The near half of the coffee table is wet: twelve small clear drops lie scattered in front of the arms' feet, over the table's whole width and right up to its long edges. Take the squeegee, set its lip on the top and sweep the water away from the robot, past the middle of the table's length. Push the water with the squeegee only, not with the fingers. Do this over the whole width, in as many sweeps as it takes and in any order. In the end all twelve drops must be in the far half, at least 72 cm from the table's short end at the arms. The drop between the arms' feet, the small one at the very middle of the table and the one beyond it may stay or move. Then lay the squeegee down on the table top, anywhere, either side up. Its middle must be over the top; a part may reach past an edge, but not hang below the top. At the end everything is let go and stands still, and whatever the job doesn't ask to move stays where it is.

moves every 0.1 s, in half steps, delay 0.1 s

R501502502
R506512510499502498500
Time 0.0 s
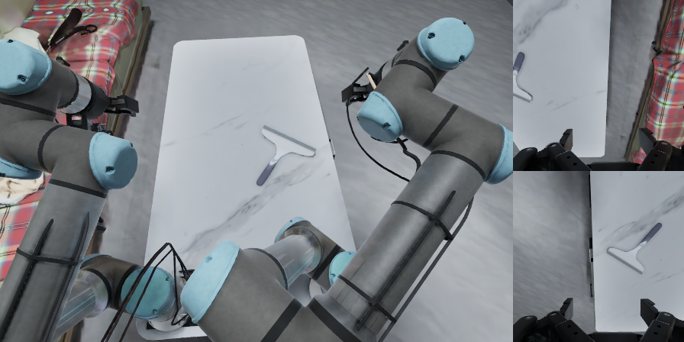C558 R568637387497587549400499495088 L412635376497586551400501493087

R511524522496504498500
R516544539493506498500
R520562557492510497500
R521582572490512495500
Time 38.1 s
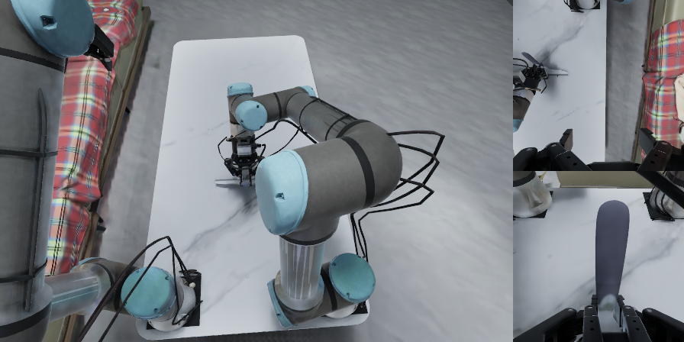C558 R490716371503586450400500494025 L412601375498596529400500493087

R499502551
R499502541
R499504541
R499504541
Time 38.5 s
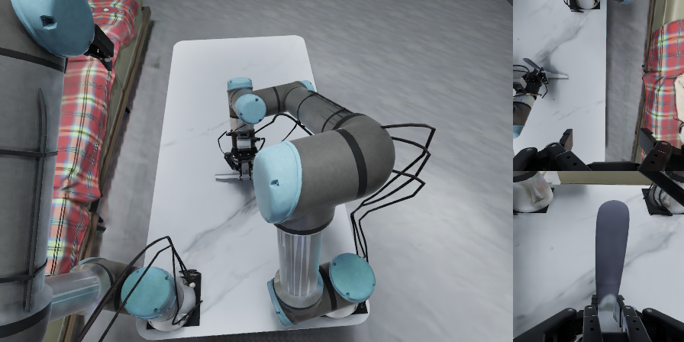C558 R489716377503586450400500494025 L412601375498596529400500493087

R500504545
R499504548
R499504551
R499504551
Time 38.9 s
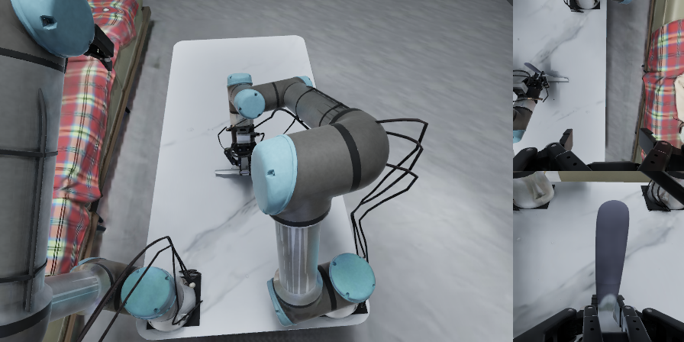C558 R489717382503586450400500494025 L412601375498596529400500493087

R499504551
R499504541
R499504541
R499504541
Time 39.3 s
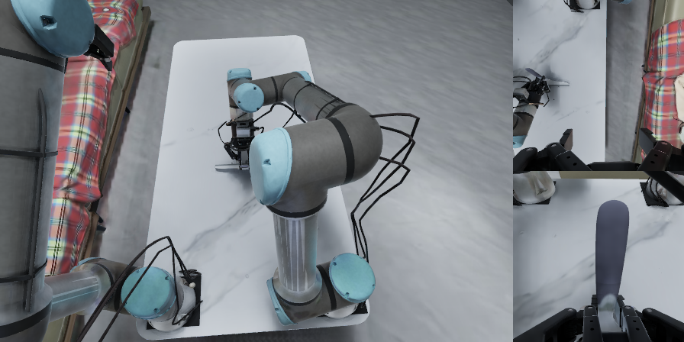C558 R488717387503586450400500494026 L412601375498596529400500493087

R500504545
R499504548
R499504551
R499504551
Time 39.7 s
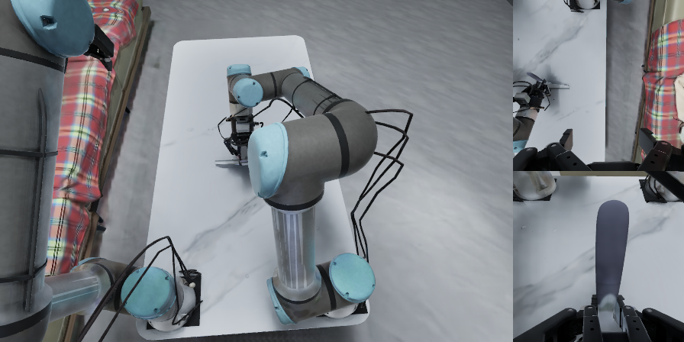C558 R488717393503586450400500494026 L412601375498596529400500493087

R499504551
R500504540
R500504540
R499504541
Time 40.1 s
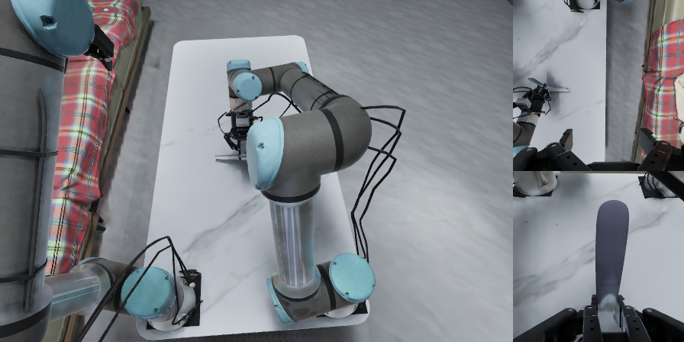C558 R488717398503586450400500494026 L412601375498596529400500493087

R500504545
R499504548
R499504551
R499504551
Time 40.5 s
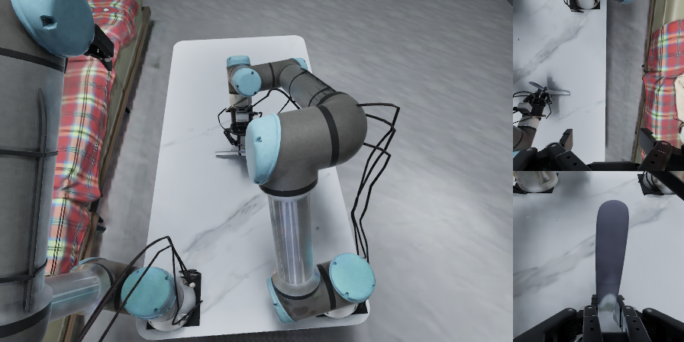C558 R487717403503586450400500494026 L412601375498596529400500493087

R499504551
R500504540
R500504540
R500504543
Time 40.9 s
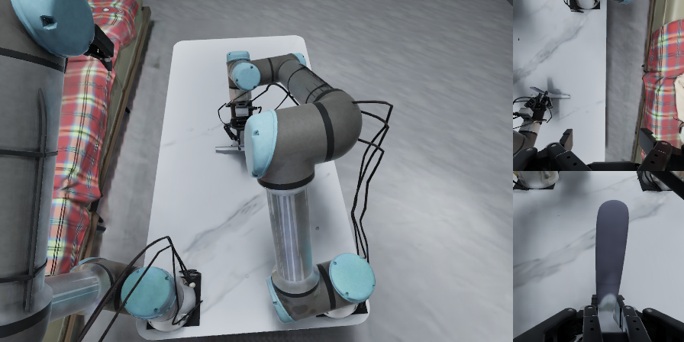C558 R487717409503586450400500494026 L412601375498596529400500493087

R500504545
R499504548
R499504551
R499504551
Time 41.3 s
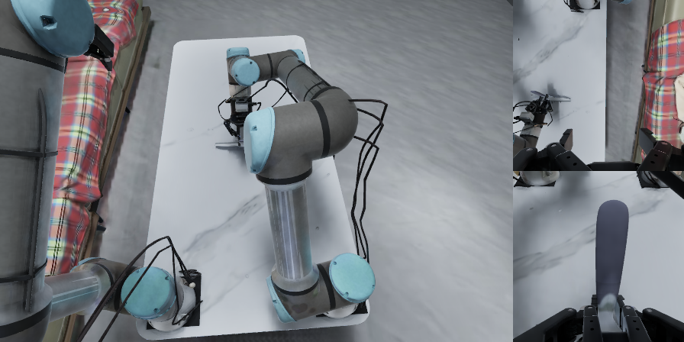C558 R487717414503586450400500494026 L412601375498596529400500493087

R499504551
R500504540
R500506540
R500506540
